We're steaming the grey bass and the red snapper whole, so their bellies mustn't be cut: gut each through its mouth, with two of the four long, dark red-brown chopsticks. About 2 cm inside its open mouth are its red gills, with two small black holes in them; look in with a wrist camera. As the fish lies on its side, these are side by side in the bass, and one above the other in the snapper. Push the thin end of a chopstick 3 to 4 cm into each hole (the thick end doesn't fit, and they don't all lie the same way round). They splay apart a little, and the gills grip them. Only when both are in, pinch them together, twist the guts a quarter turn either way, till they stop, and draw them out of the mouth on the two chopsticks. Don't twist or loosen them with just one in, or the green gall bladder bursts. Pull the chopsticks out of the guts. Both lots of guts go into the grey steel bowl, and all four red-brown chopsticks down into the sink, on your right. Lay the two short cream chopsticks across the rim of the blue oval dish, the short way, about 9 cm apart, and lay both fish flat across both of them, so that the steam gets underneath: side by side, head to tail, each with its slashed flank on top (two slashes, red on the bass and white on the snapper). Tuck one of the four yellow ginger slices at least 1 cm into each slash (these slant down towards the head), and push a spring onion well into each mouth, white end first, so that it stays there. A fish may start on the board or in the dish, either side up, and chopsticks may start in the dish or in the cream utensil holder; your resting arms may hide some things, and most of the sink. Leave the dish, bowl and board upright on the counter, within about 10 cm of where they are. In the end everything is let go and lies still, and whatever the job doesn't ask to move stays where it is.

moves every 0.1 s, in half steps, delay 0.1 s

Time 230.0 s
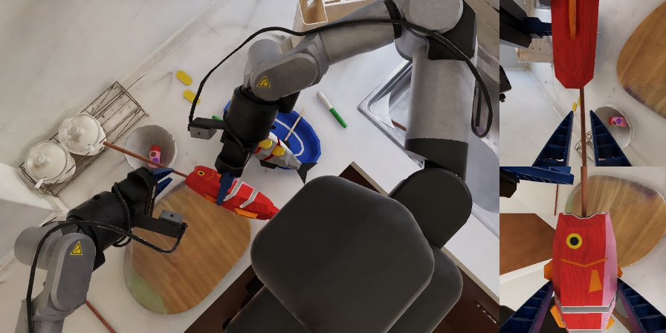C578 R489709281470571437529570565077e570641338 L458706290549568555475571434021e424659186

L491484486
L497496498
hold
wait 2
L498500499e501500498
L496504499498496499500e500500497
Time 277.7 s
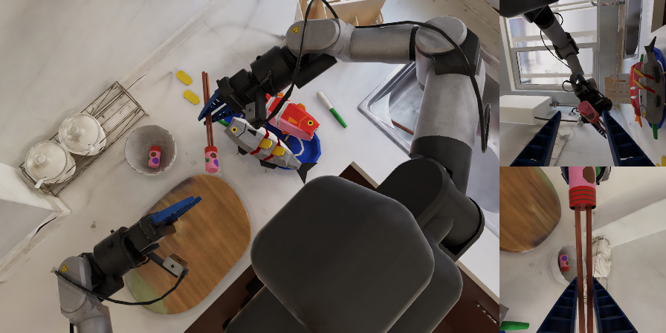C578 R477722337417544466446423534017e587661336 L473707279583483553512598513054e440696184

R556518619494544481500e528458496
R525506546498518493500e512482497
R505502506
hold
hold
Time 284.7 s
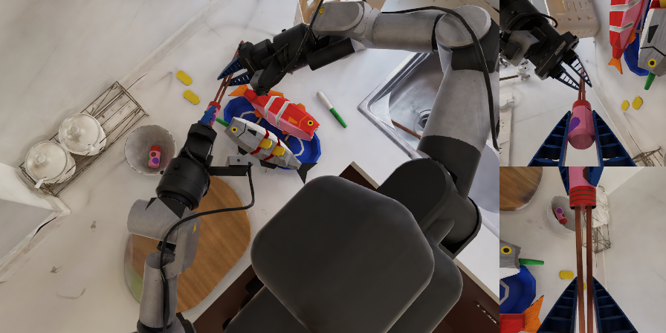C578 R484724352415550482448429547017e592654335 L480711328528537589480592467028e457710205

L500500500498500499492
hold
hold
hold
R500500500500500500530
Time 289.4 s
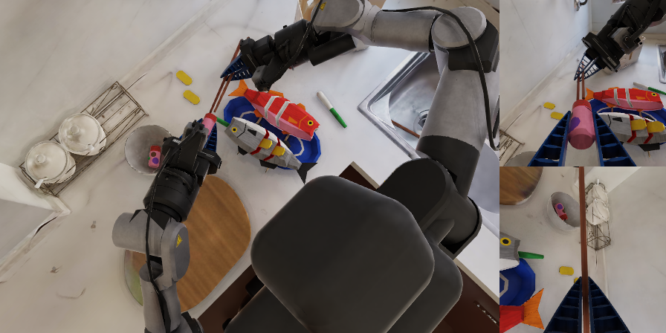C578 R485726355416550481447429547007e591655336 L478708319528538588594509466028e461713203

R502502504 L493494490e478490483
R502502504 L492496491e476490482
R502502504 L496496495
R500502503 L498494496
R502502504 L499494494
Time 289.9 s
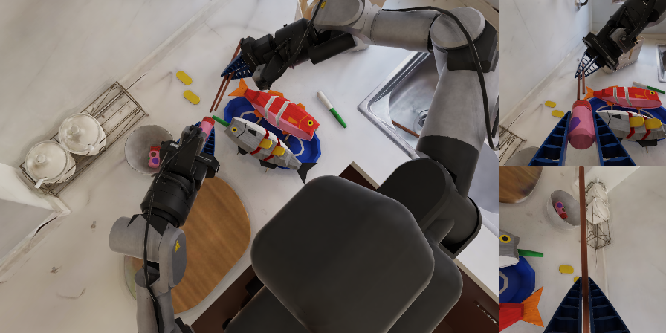C578 R485726356416550481447429547007e591655336 L477707317528538588594509466028e458712200

R502502504 L495496494
R502502504 L493496492
L492496494
R500502503 L495496494
R502502504 L495496494
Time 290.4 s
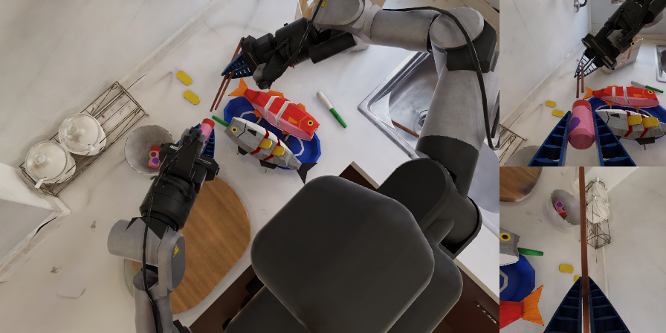C578 R485726356416550481447429547007e591656336 L477707316528538588594509466028e458711199

R502502504 L495496494e490496490
R502502504 L492496494e490496490
L496496495
L498494496
L495496496
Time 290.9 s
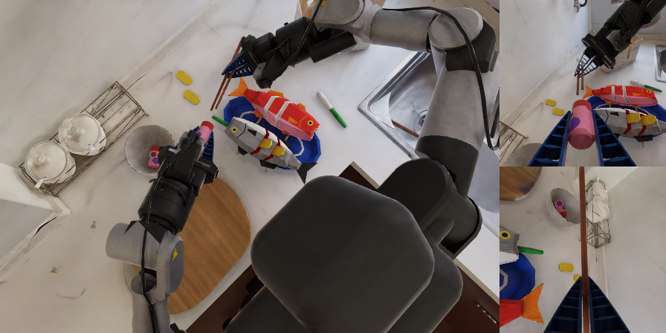C578 R486727357416550481447429547007e590656336 L477706314528538588594509466028e457711198

L494498498
L494498501
L496498502
L497498500
L496498499
L497498500
L496498502
L496498502
L497498500
L497498500
L496498502
L496498502
L497498500
L497498500
L496498502
L496498502
L497498500
L497498500
L497498500
L496498502
L496498502
L497498500
L497498500
L497498500
R499498502e500500500 L497498500
R492492504496506502494e503502500 L497498500
R484484508489514504494e506504499
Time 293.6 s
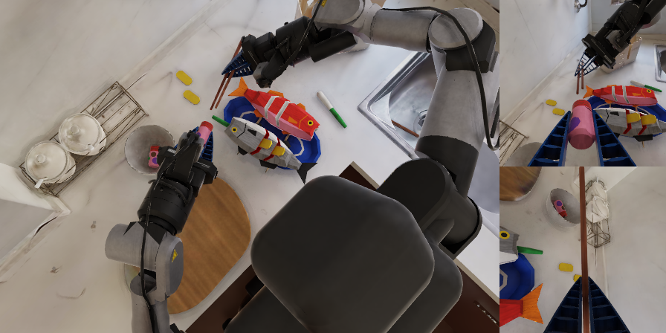C578 R485726358415550482449429548007e591656336 L476706314528538588594509466028e456711197

R477476510482522507494e508506496
R472466517478528509494e511506496
R472458521474532511494e515508494
R474450528468536513494e518508493
R477446530464540515494e519508492
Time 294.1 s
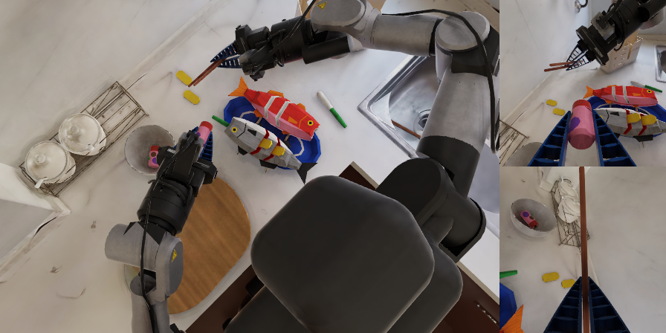C578 R479718362409541494468438571007e593658335 L476706314528538588594509467028e456711197

R482440534460544517494e523508490
R491436536454546518494e526508489
R500434540450546520494e527506488
R507432540450546523494e527506488
R517434540448546523494e528504486
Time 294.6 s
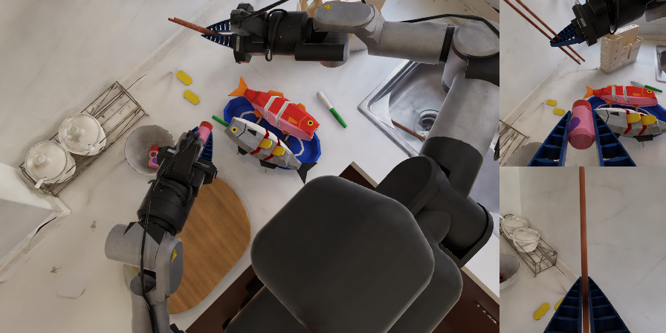C578 R476700373406527523517478596007e599660332 L476706314528538588594509467028e456711197

R527436538446546525494e529502484
R536440535446546525494e530500483
R543444530448544526494e530498483
R550448523448544526494e530496483
R555452516451542526494e530494483
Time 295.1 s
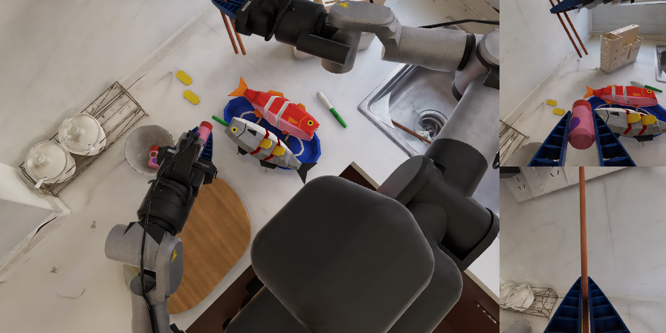C578 R485684382416524549554534577007e607660328 L476706314528538588594509467028e456711197

R557458510455540524494e529492482
R561464506458538523494e526492482
R560468500462536524494e526490482
R559474494467534520494e523488482
R557478490470532517494e522488484
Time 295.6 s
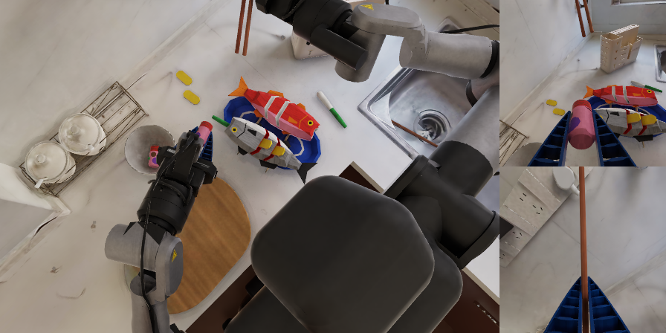C578 R501675384431529566562570534007e613658323 L476706314528538588594509467028e456711197

R551482488472528517494e519488484
R547484488478526516494e518488486
R544488488483524512494e515488486
R538490486486518509494e513490490
R530494487490514507494e510492490
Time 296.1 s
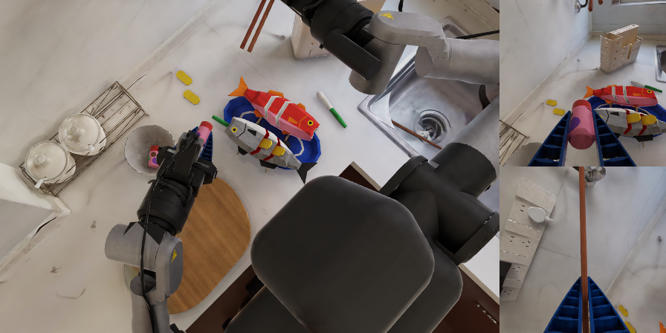C578 R513672381443535574556583504007e617656320 L476706314528538588594509467028e456711197

R523496492494512505494e506494495
R514498495496506502494e502496497
R504498498e501496498
hold
hold
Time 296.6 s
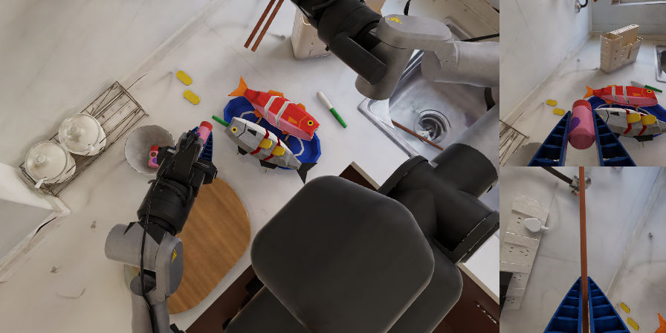C578 R516671380446536576554584498007e619655318 L476706314528538588594509467028e456711197

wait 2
R517514510494508501494e502504497
R569552542482526501494e514520485
R645606574463548500494e528540463
R724660578447570500494e542552441
R795698547436590499494e550554417
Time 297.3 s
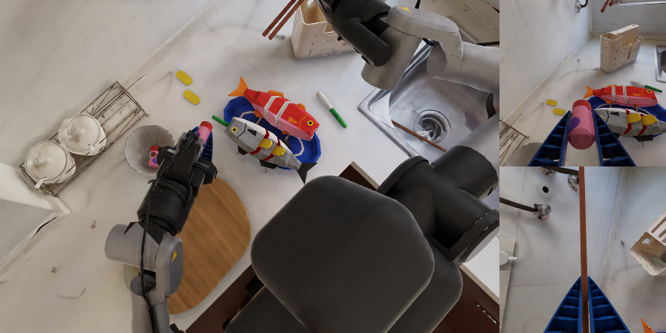C578 R543690392470555578547580462007e623660312 L476706314528538588594509467028e456711197

R693628513458556499494e531530446
R717628468458562499494e533524432
R810666407441590498494e543526400
R728622419457564498494e529516424
R710592383461562498494e524506421
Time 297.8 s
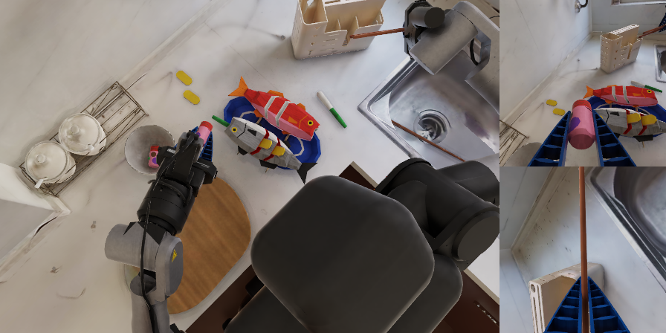C578 R606728382515585550506550414007e633668292 L476706314528538588594509467028e456711197

R753594317453582500494e526500399
R683566357467558498494e518498426
R636534369476548499494e511490438
R633526352474552501494e510488437
R610520370477544498494e505490446
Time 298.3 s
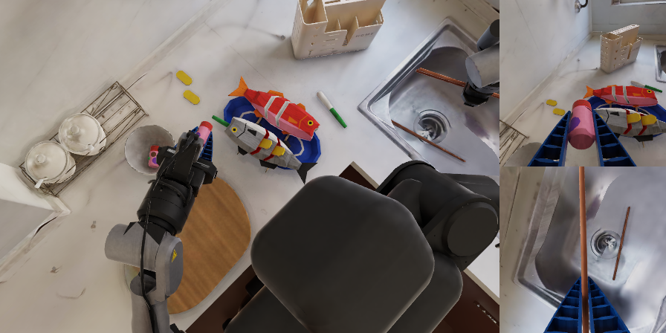C578 R651743344531595509457523413007e637668276 L476706314528538588594509467028e456711197

R540504450491516498494e503496480
R507500490
hold
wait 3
R499510502502502501494e500506500
R501536506502504504494e495516506
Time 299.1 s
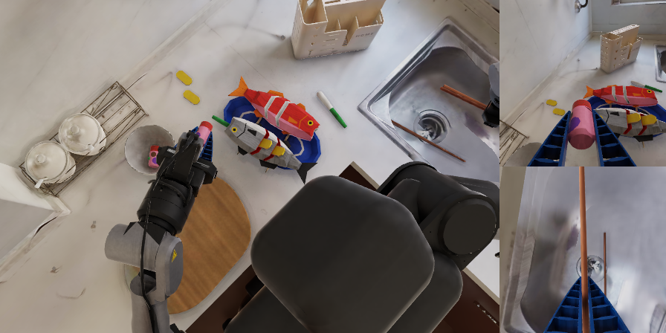C578 R656744338532595504451520415007e637669272 L476706314528538588594509467028e456711197

R501572508502506507494e491532516
R500604510501508508494e485546524
R498628506500508507494e479556532
R495640504499506504494e474560535
R491644498e467562538
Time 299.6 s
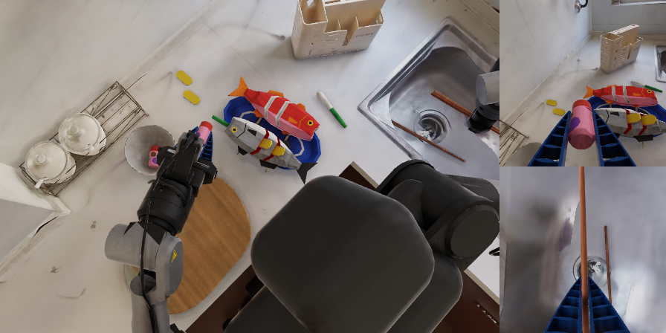C578 R657770340527596503445519419007e633678277 L476706314528538588594509467028e456711197

R490638493e463560540
R490624490497496498494e461554538
R493604492498492493494e461546538
R492582497498490493494e465538534
R494558498498492493494e472528527
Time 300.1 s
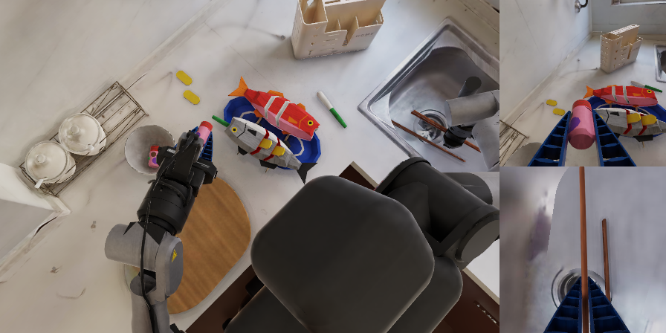C578 R657799337531595503448519417007e625690284 L476706314528538588594509467028e456711197

R496534502500494497494e482516517
R498512503e492506507
hold
hold
hold
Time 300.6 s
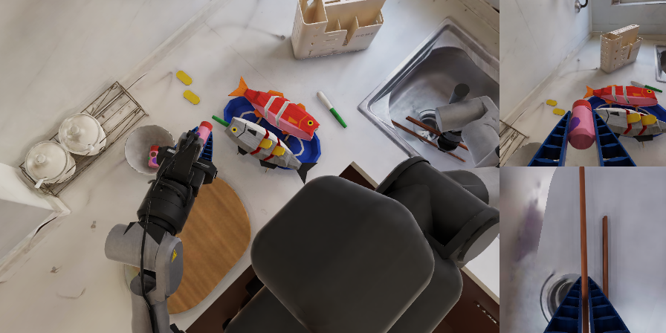C578 R656804338532595504451520415007e622693287 L476706314528538588594509467028e456711197

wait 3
R499500502500500500522
R500500500500500500522
R500500500500500500516
hold
hold
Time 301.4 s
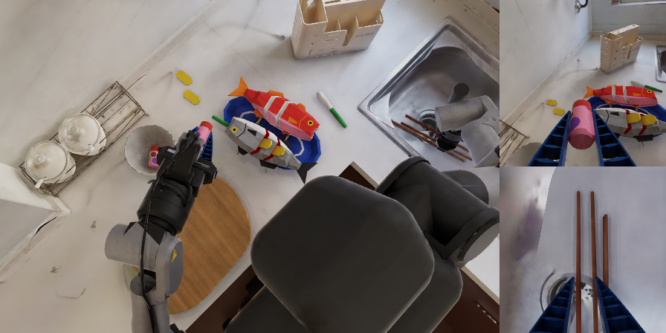C578 R656804338531595504451520415027e622692287 L476706314528538588594509467028e456711197

hold
hold
R500452500
R500404500
R510380500
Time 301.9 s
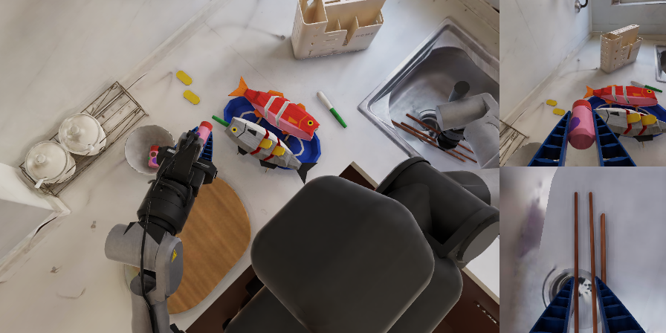C578 R655794338531595504450519415027e626687284 L476706314528538588594509467028e456711197

R511382496
R510382497
R508380499
R507380498
R507382498
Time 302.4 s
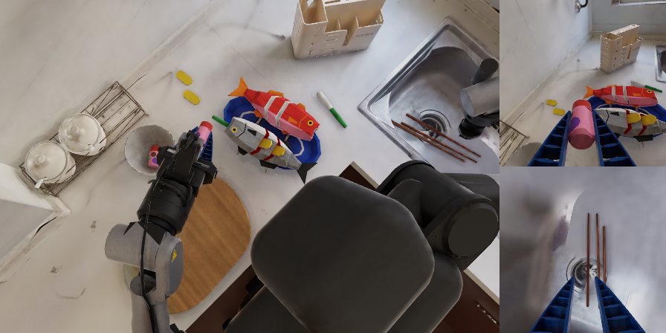C578 R655764338531595504451519415027e636668277 L476706314528538588594509467028e456711197

R508382499500500497507
R507380500500500497507
R506428502
R504476501
hold
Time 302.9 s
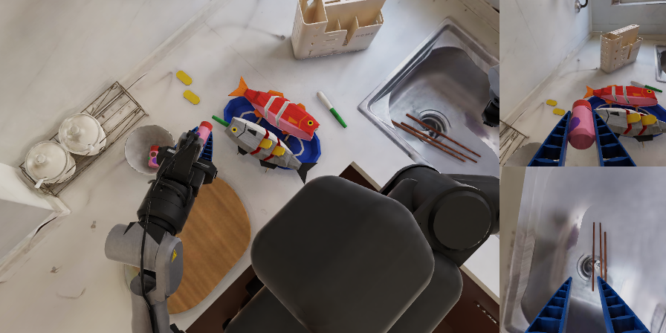C578 R656744338532595504451520415034e639655274 L476706314528538588594509467028e456711198

hold
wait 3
L480518507494492498490e499500502
L428562519479474494490e493494512
L371612526462454494490e485488526
L334638518453440492490e481482536
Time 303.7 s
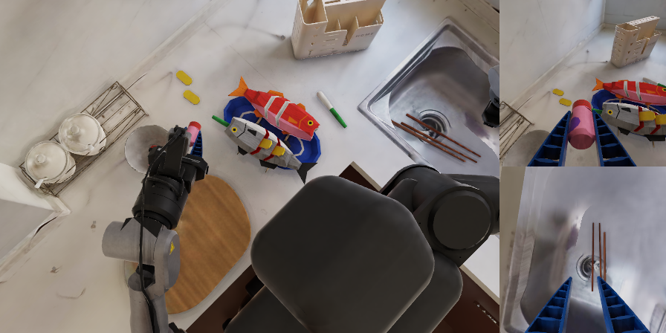C578 R656744338532595503451520415034e639655274 L461718317512550586599501485028e455710200

L328632499456436495490e480480537
L350604483464444498490e483482532
L403562482477464500490e489486522
L462522494492486501490e494494511
L494504501
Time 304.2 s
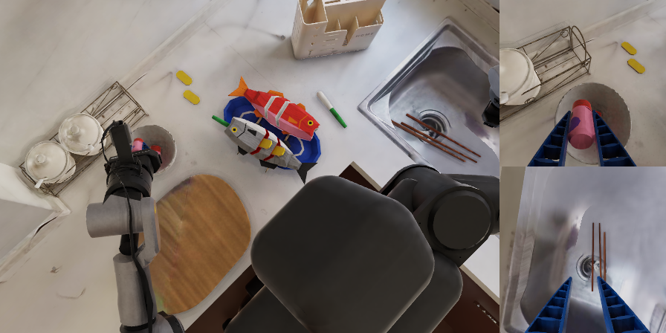C578 R656744338532595503451520415034e639655274 L431740315482571568597500525028e452706206

hold
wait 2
L500516500
L500534500
L502546497
L504546495
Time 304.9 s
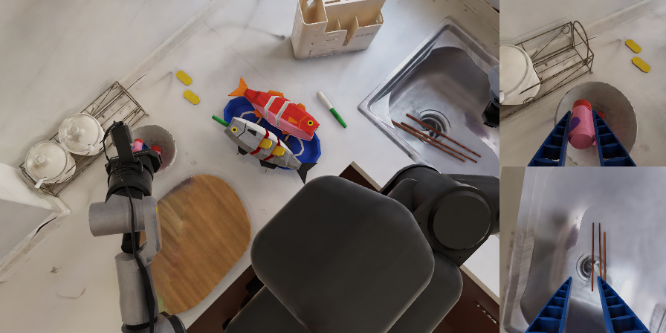C578 R656744338532595503451520415034e639655274 L431744315482570569597500525028e453707206

L501544496
L501544496
L501528496499500502514
L502512497500500500513
L502502501500500500509
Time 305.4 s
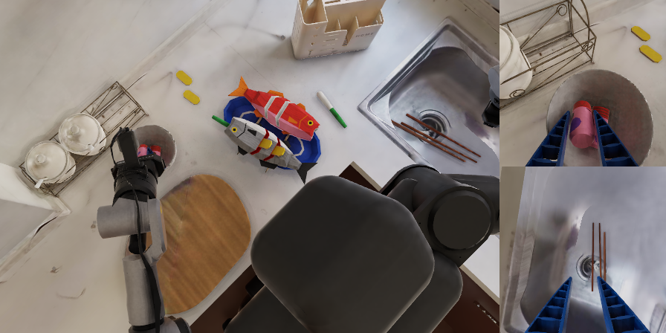C578 R656744338532595503451520415034e639655274 L431752315482571569597500525039e455709205

hold
hold
hold
L498456499
L498410499
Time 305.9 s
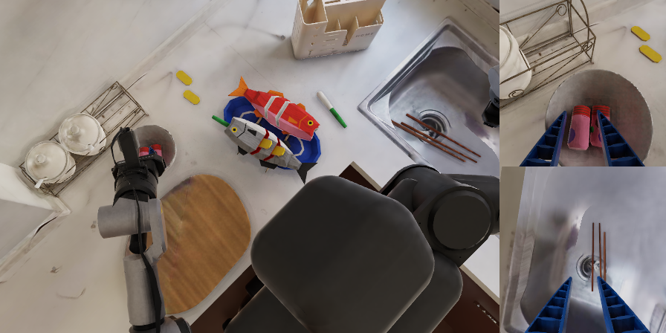C578 R656744338532595503451520415034e639655274 L431751314482572567597500526039e454708205

L495380506
L496382505
L498428503
L495474504e483486500
L498500499e488492493
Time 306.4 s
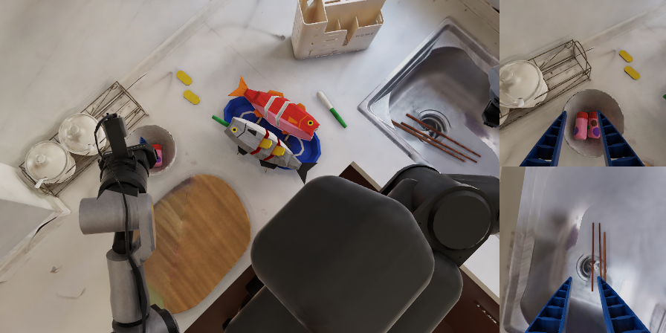C578 R656744338532595503451520415034e639655274 L431730315482571568597500526039e449703208

hold
hold
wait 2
R481510506500500503500e500504507
R428532519498498513500e497516528
R356554532495496526500e491528556
